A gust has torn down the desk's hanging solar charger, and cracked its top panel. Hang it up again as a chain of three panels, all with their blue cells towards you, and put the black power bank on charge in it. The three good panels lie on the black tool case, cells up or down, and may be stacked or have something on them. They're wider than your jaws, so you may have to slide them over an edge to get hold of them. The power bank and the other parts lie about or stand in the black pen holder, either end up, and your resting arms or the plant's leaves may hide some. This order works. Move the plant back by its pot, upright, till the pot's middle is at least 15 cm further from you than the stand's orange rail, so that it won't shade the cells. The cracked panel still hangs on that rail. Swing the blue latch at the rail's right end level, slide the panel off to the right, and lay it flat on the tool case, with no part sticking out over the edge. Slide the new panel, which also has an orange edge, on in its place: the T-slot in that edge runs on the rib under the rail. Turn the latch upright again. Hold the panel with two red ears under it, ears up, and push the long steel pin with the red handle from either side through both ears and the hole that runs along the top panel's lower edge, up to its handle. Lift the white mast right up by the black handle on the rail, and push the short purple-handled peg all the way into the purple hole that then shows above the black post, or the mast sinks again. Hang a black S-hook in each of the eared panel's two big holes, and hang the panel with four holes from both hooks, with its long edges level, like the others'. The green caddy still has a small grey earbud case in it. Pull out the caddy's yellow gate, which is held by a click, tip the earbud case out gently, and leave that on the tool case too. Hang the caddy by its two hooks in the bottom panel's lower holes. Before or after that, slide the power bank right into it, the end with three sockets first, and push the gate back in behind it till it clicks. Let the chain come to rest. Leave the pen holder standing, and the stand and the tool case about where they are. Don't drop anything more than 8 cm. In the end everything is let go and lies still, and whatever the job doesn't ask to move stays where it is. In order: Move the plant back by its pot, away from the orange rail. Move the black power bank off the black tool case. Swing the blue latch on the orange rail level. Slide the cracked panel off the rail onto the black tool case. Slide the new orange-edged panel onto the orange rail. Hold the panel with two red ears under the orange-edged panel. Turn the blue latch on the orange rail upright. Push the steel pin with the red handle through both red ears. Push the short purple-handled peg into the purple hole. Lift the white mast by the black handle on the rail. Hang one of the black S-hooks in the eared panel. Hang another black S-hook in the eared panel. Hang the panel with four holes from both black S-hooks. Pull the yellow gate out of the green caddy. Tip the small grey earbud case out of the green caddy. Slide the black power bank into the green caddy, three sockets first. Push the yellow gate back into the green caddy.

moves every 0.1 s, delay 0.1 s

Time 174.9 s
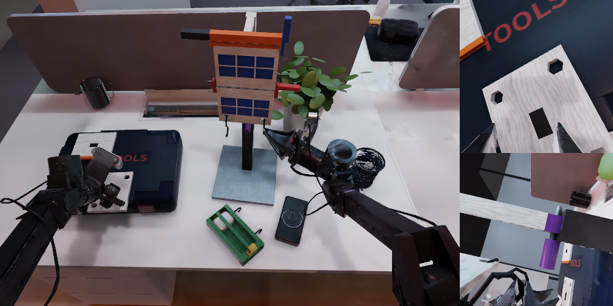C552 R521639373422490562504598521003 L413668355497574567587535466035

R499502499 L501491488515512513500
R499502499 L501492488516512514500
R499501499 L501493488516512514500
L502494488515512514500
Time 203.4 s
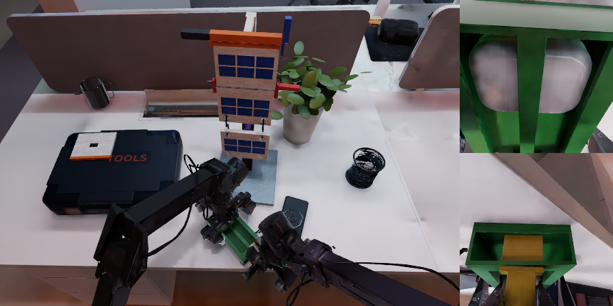C552 R511691318458582539429498429020 L498698331517597482570501571080

R500493500 L499502499
R500490500 L499502499
R499488500 L498502499
R498482500 L497502500
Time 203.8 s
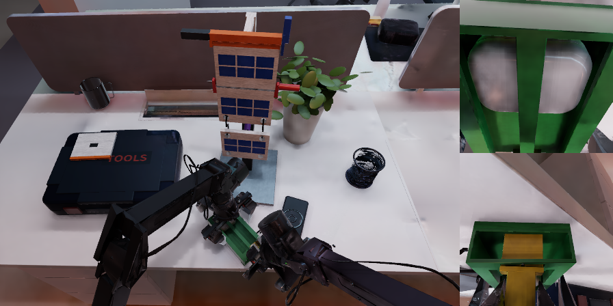C552 R511691318460583538429498430020 L499698331519596482571500571080

R497479500 L497502500
R497479500 L496502500
R497485499 L496502500
R497486499 L496502500
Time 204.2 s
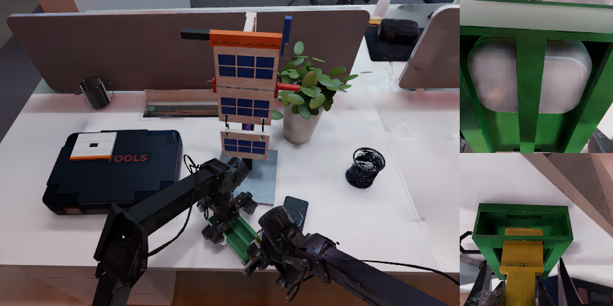C552 R511686318460583539428498430020 L499698331519596482571499570080

R497486499 L496502500
R496485499 L496502500
R496486499 L496502500
R496486499 L496502500
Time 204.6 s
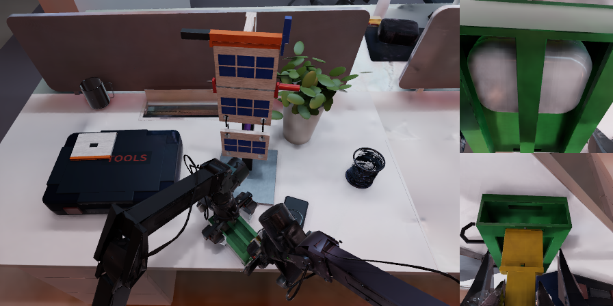C552 R512683318461583539428499431020 L499698331519596482571499570080

R493487496501498503490 L496502500
R489489493500496505490 L496502500
R488491493499496505490 L496502500
R487492493499495505490 L496502500
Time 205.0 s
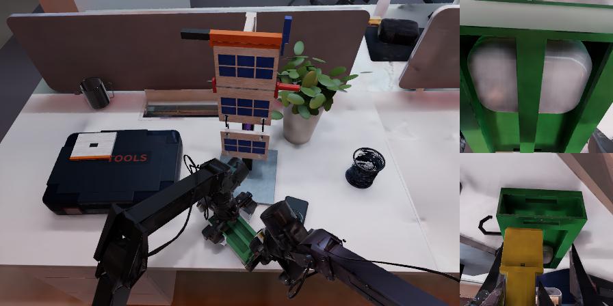C552 R514681320465583542426502433020 L499698331519596482571499570080

R487493493499495505490 L496502500
R488493492499495505490 L496502500
R488493492499495505490 L496502500
R490494494499496504490 L496502500
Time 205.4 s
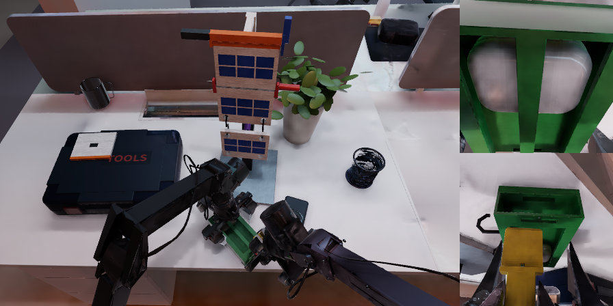C552 R513680319463583542427501432020 L499698331519596482571499570080

R493497497499498503490 L496502500
R496498499 L496502500
R498499499 L496502500
L496502500
